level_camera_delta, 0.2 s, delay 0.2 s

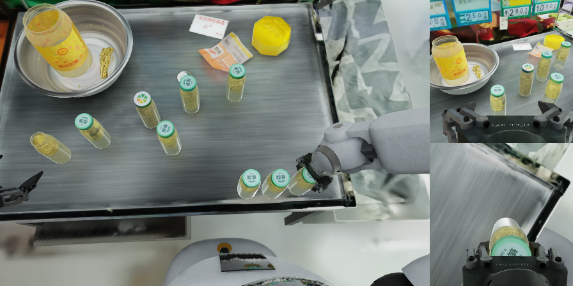R 261 890 214, 1 100 1, 52 0 -85, 62. L -425 671 197, 28 57 77, 93 2 -36, 102. Camera 1015, 0 94 34, 100 0 0

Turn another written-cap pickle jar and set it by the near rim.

R500524496499500500528
